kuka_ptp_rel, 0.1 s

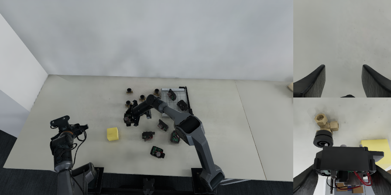R joints 38 130 -97 53 49 91, 325 128 58, -10 67 -73, -99 -11 3, 64. L joints 25 44 -29 -2 40 1, 197 386 171, 58 28 -77, 44 -90 0, 45. Camera -94 -2 937, 54 2 -84, 4 -100 0

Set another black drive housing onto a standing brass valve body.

R: PTP_REL {A1 0.06, A2 0.28, A3 -0.35, A4 0.09, A5 -0.05, A6 0.14}
R: GRIP(50.5)
L: GRIP(45.4)
